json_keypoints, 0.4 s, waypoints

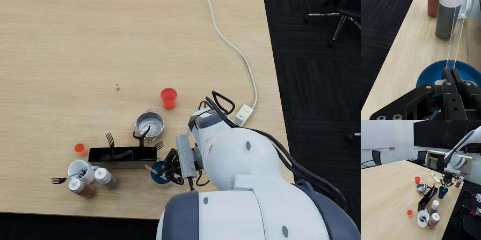R 401 153 128, -15 80 -58, 98 17 -1, 5. Camera 171 92 986, 46 -1 -89, 0 -100 1
{"arm": {"points": [418.6, 56.8, 197.6, 388.9, 151.1, 128.5, 413.1, 155.3, 128.3]}}

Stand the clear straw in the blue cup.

{"arm": {"points": [420.2, 56.6, 197.2, 393.5, 151.6, 128.1, 413.2, 155.0, 128.0]}}
